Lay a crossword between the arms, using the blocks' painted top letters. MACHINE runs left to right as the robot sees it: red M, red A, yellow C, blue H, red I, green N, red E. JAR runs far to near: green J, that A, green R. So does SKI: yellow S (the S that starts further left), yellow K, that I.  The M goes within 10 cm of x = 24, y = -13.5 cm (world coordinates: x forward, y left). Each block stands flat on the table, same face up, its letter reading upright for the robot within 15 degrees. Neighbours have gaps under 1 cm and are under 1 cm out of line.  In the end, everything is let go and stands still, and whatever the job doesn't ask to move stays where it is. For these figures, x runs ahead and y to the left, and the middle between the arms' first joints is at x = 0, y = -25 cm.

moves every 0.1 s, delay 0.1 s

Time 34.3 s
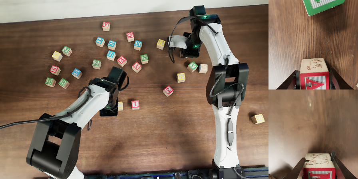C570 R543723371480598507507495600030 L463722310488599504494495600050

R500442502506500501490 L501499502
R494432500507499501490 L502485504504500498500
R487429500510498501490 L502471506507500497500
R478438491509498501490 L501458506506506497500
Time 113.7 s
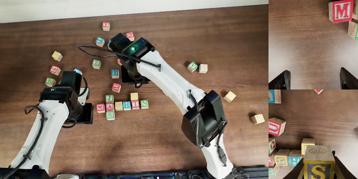C570 R494697329500600509600500507029 L443704294501600497600499499060

R487496495 L483492498504503501500
R491498496 L486492500504503501500
R494499496 L487493501504502501500
R496501496 L488494501503502501500
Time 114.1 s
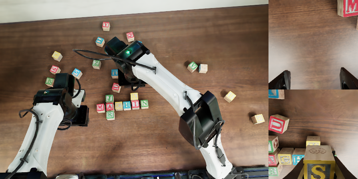C570 R491698327500600508600500506029 L439704292501600497600499498060

R498504493 L488494500503502501500
R500502492 L489493502504502501500
R500497493 L491493502504501501500
R499492495 L493492503504501501500
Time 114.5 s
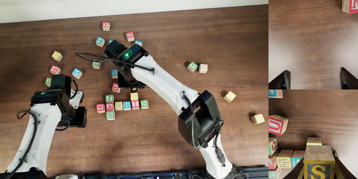C570 R491701327501600508600499506029 L437705291501600496600499497060

R498490496 L493492503504500501500
R498490496 L493492504504500501500
R498490496 L494492504504500501500
R498490497 L495493504503501501500
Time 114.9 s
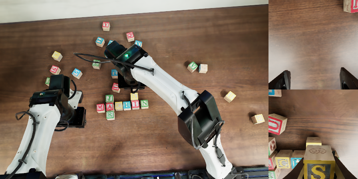C570 R491702326501600507600498506030 L437704291501600497600499497060

R499489499 L497495504
R500490500 L497496504
R500494501 L498496503
L498496504
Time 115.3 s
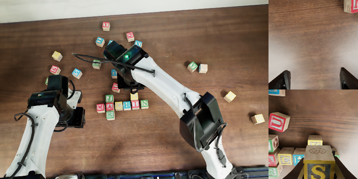C570 R490699326500600509600500507030 L436704291501600498600499496060

L499496504
L499496504
L499498502
hold
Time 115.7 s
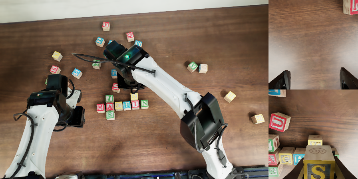C570 R490699326500600510600500507030 L436703292501600499600499495060

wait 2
R500504508
R499506516
R498512527
R498520533
R503533526497500498490
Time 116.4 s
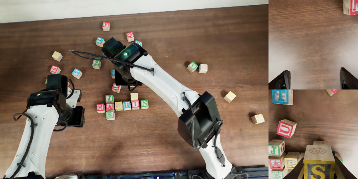C570 R488699330497599512600502507030 L436703292501600499600499495060

R505540517497500498490
R504540504497500498490
R506542492496500497490
R508541486496500497490
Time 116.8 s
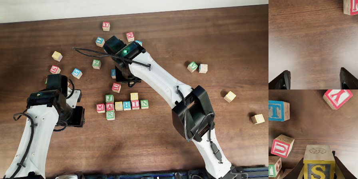C570 R487708335498599512600501507030 L436703292501600499600499495060

R507534486497500498490
R505522488
R501512490
R499505493
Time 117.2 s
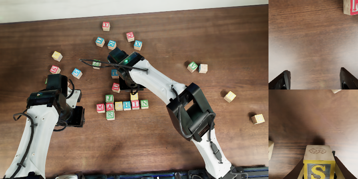C570 R490721331501600509600498507030 L436703292501600499600499495060

R499501494
R500499495
R500499496
R500499496
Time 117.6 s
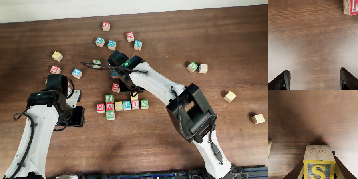C570 R490722330500600510600499507029 L436703292501600499600499495060

R500499496
R500499496
R500499496
R500499497
hold
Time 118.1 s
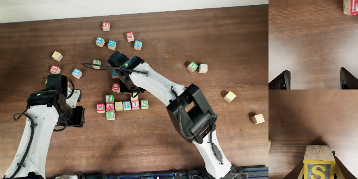C570 R490722330501600509600499507029 L436703292501600499600499495060

R499499500500500500536
R499500500500500500536
R499500500500500500528
hold
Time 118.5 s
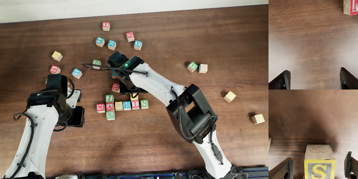C570 R490722329501600509600499507064 L436703292501600499600499495060

R498485503502500503500
R497471504504500505500
R497458505506504505500
R498451504507508504500
R496458511508514503500
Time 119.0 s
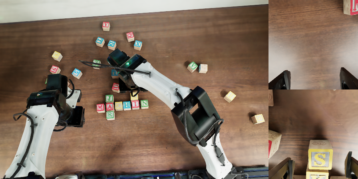C570 R490714329498599513600502505064 L436703292501600499600499495060

R493465521510519502500
R492477528511522502500
R492488532511523502500
R494502531509523500491
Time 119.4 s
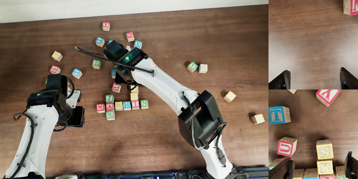C570 R487702334496597523599507489064 L436703292501600499600499495060

R494514531507523499491
R494515532508524500500
R493511533509524502500
R492507534511523504500
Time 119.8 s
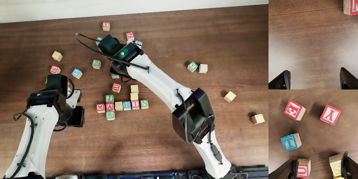C570 R484701343499595532594512468056 L436703292501600499600499495060

R491506536512523505500
R492510535511523505500
R494515533510522504500
R497516525507516502500
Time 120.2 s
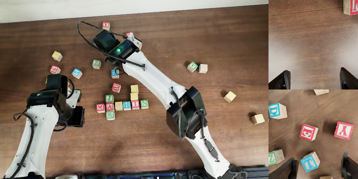C570 R480700353500590543584524451056 L436703292501600499600499495060

R498518521506514501500
R498518519506513501500
R498519519506512501500
R500519515504510500500
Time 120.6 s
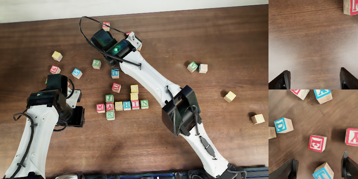C570 R479702358502587549575531442056 L436703292501600499600499495060

R500519511502507499500
R500519509502504498500
R501520507501502498500
R502523506500502497500
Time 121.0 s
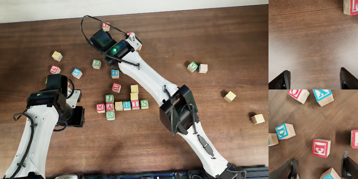C570 R478703360503586551571535438056 L436703292501600499600499495060

R505527502498501495500
R505526502498501495500
R505526502498501495500
R505524502498501495500
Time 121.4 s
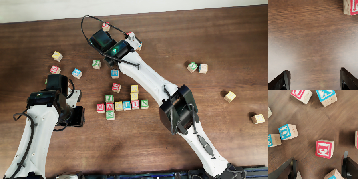C570 R477704361502585552570536438056 L436703292501600499600499495060

R505525501498501494500
R505525501498501494500
R505525501498501495500
R504520501498501496500
R503510501
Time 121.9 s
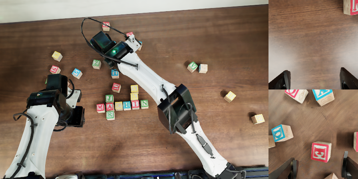C570 R478707361504586551571533438056 L436703292501600499600499495060

R502502501
R501498501
R500497501
R500497501
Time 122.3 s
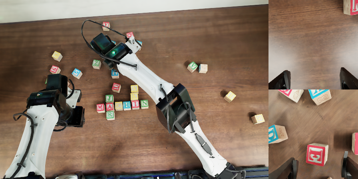C570 R479711361507586550571531437056 L436703292501600499600499495060

R500497501
R500497501
R500497501
R500497501
R500497501
R500497501
R496504504
R494511507
R494521507
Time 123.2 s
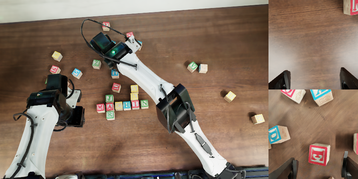C570 R478710361506586551571532437056 L436703292501600499600499495060

R497530503
R498528502
R499523502
R501522499
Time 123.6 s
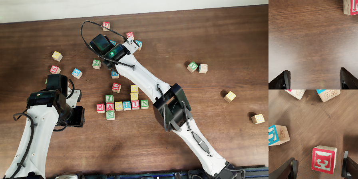C570 R476715364505585552570534438056 L436703292501600499600499495060

R503524497497500498500
R504523497497500498500
R503520497497500498500
R504517496497500498500
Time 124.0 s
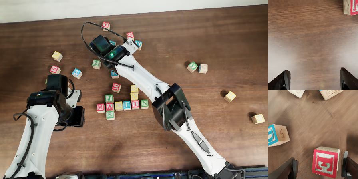C570 R475717364505585552570534438056 L436703292501600499600499495060

R504515497497500498500
R503514497498500498500
R503514497
R503513497498500498460
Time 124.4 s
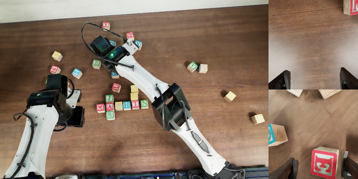C570 R476718364505585552571534438056 L436703292501600499600499495060

R502509498498500499460
R501504499499500500466
R501504499499500500469
R502490498500500500469
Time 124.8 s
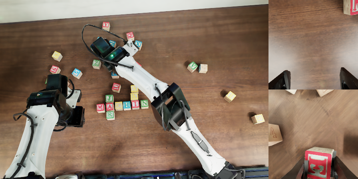C570 R476720364506586551571532437032 L436703292501600499600499495060

R503475497501500501469
R504461496500498501490
R505447495500495501490
R502440496500489501490
R498435498501483502490
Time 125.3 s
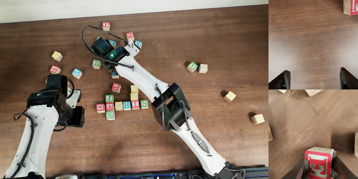C570 R479720360510588546573524437032 L436703292501600499600499495060

R498433498500478502490
R501434496498476502490
R505443493496475501490
R506451490495475500490
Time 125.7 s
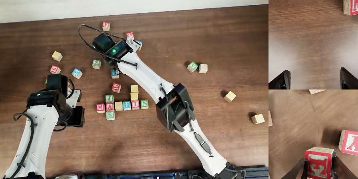C570 R481713356507592539585515449032 L436703292501600499600499495060

R507458487495474501490
R508464484495473501490
R510468482495473501490
R509470483496472503490
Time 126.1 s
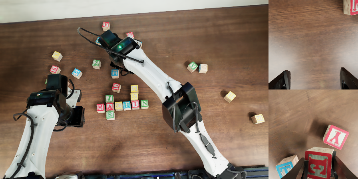C570 R485710352504595530594507466032 L436703292501600499600499495060

R508469484497472504490
R507468485497472505490
R507467486498472505490
R506468485498472506490
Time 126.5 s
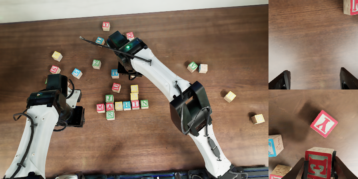C570 R490710345500598520600502493032 L436703292501600499600499495060

R506469484498472507490
R506470484498472508490
R506471484499472508490
R506471484499471509490
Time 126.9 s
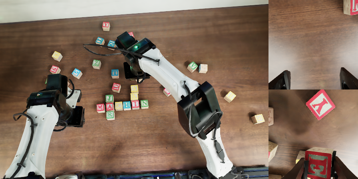C570 R495709339495599511599503517032 L436703292501600499600499495060

R505471484500471510490
R505471484500471510490
R506472483500471511490
R506473482499471511490
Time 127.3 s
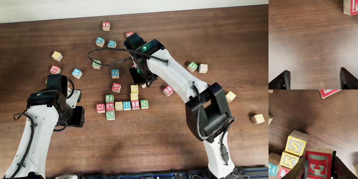C570 R499708333490600502591508541032 L436703292501600499600499495060

R507473481499472512490
R506474481499472512490
R507474479499472513490
R506474479500471513490
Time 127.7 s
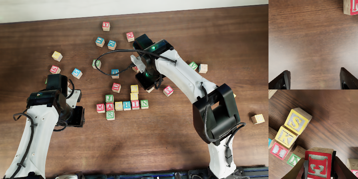C570 R504708327486599493578516561032 L436703292501600499600499495060

R506474479500472514490
R506474480501472515490
R506475480501472516490
R505476480501472517490
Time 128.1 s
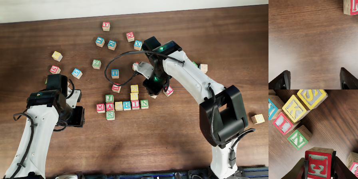C570 R508707321482597483559524577032 L436703292501600499600499495060

R505476481502473518490
R504476481502473519490
R504476481503474519490
R504477481503474520490
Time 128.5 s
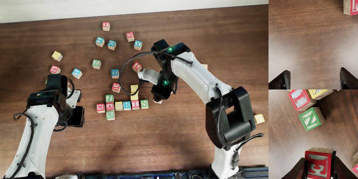C570 R513707315477594474536533587031 L436703292501600499600499495060

R503479482504474520490
R502481485504474521490
R500485488505475521490
R498487491505478521490
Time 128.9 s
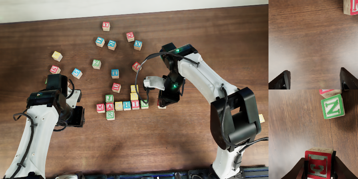C570 R517707309472590466510538592031 L436703292501600499600499495060

R496487493505483518490
R492488498505489514490
R490489502504493511490
R490491504503496509490
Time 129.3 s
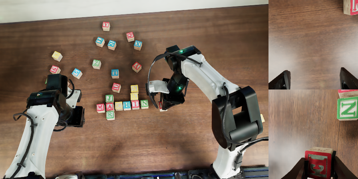C570 R518708307469587462491537592031 L436703292501600499600499495060

R489493506503498508490
R489495507503499507490
R489494505502500507490
R490492503501500506490
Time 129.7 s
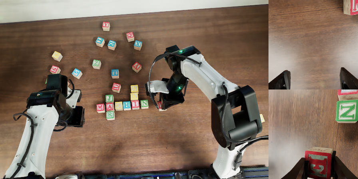C570 R517709308468587462489536593031 L436703292501600499600499495060

R491490503501500506490
R492490503501500506490
R491490504502500506490
R491490504502500506490
R492491504502500506490
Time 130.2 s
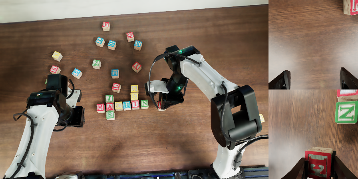C570 R516709308467586462489536593031 L436703292501600499600499495060

R494491504502500504490
R496492504503499503490
R498494504503499502490
R500496502
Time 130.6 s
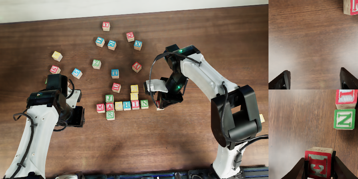C570 R515708308464585462487536593031 L436703292501600499600499496060

R500496502
R500497501
R500497501
R500497500
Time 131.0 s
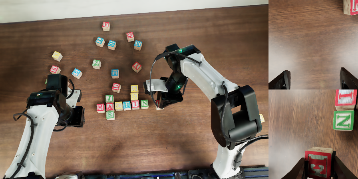C570 R515707309463585463486535593031 L436703292501600499600499496060

R501498500
hold
hold
hold
hold
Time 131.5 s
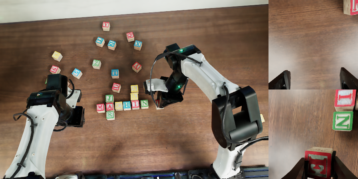C570 R515707309463585463486534593031 L436703292501600499600499496060

hold
R497506503502501499490
R493512506504502499490
R492519506503503499490
R492526501500503497490
R492528496497502496490
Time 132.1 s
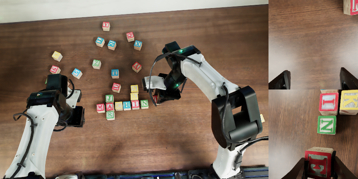C570 R512708314460587472487525596031 L436703292501600499600499496060

R493531494495502495490
R496533492493502495490
R498534491491501495490
R500531489491501495490
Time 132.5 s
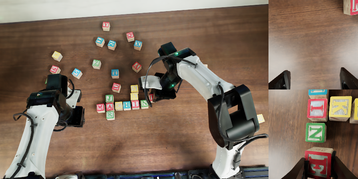C570 R509712317459588476488521597031 L436703292501600499600499496060

R499527490493501495490
R499522490494501496490
R501520488493500495490
R502520488493500495490
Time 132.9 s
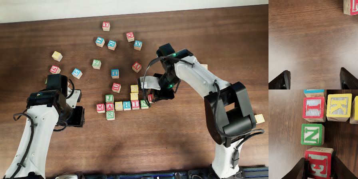C570 R508714317459588475488522597031 L436703292501600499600499496060

R502520488493500495490
R502520488493500495490
R503520488493501495490
R503516490494501496490
R503509494496501498490
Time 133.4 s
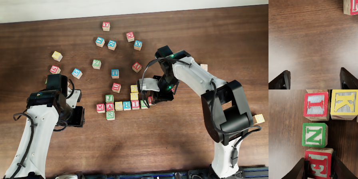C570 R508717316461588473489525596031 L436703292501600499600499496060

R501504497498500499535
R500502499499500500535
R500502499500500500527
hold
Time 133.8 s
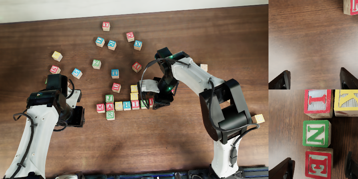C570 R508719314462588470490528595064 L436703292501600499600499496060

R499486502503500501500
R497471506506500503500
R500457505509500501500
R503445504511500498500
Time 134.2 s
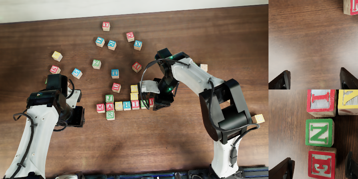C570 R509719313463588469490529595065 L436703292501600499600499496060

R512446501514499495500
R520454498516500492500
R531468493515500489500
R538480485512500487500
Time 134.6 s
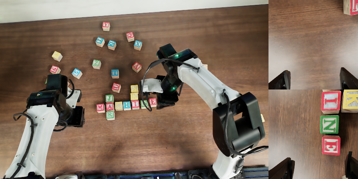C570 R513706311468592478491520597065 L436703292501600499600499496060

R542489483511500486500
R545492484511500486500
R544493488512500487500
R539493493512500488500
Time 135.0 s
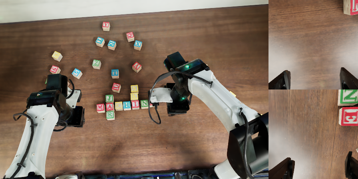C570 R524704304482597485492514599065 L436703292501600499600499496060

R535494496511500490500
R529494499510499492500
R525494501509499493500
R521494502508499494500
